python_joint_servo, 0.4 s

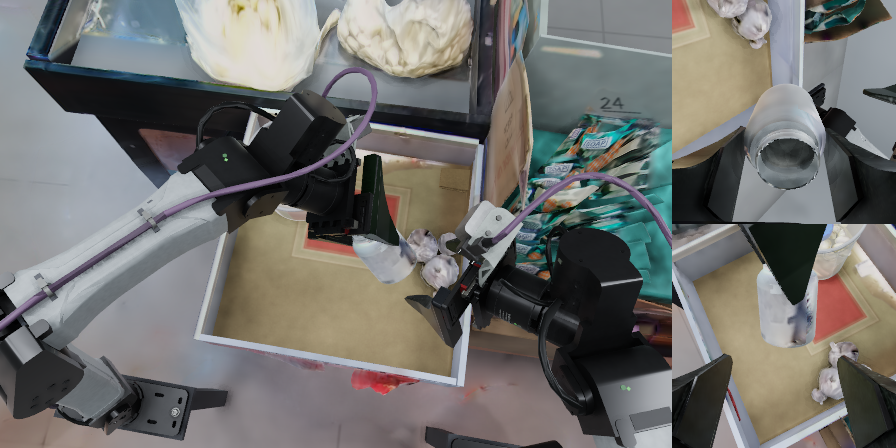R joints 20 58 55 -32 -39 -17, 231 -118 251, 38 81 -44, 88 -46 -9, 87. L joints -38 101 90 -41 29 -48, 276 -37 218, 13 -71 -69, -5 -70 71, 62. Camera 74 -20 857, 31 5 -95, 17 -99 0
right.servo_j([0.357, 1.009, 0.966, -0.554, -0.674, -0.305])
right.gripper.move(0.087)
left.servo_j([-0.660, 1.761, 1.572, -0.721, 0.504, -0.835])
left.gripper.move(0.062)

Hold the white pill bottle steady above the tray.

right.servo_j([0.361, 0.999, 0.958, -0.530, -0.703, -0.319])
left.servo_j([-0.662, 1.694, 1.572, -0.680, 0.544, -0.864])
left.gripper.move(0.021)
